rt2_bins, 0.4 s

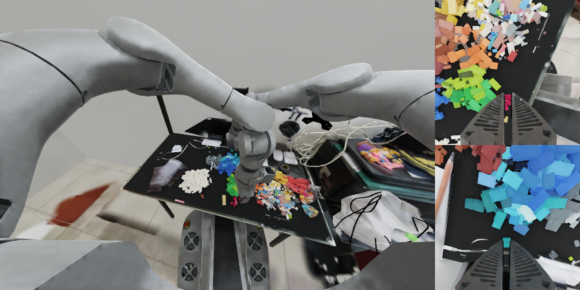R 500 -67 17, 31 4 -95, -13 99 0, 12. L 141 -76 48, 0 0 -100, -99 -13 0, 13. Base. Camera -108 25 597, 75 1 -67, 0 -100 -1

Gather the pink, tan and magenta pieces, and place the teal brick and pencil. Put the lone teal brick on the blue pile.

0 127 128 129 127 127 128 238 128 128 128 128 128 128 236 128 128 128
